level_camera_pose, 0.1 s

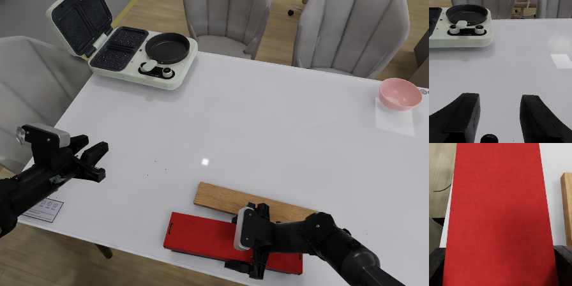R 47 639 147, -67 73 14, 18 -2 98, 79. L -258 470 305, 37 42 83, 91 0 -41, 29. Camera 695, 0 83 55, 100 0 0
R512660287433573514518498598079 L436618326537542583591500459029

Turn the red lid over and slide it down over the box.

R512661286433573512517500599075 L436618326537542583591500459030
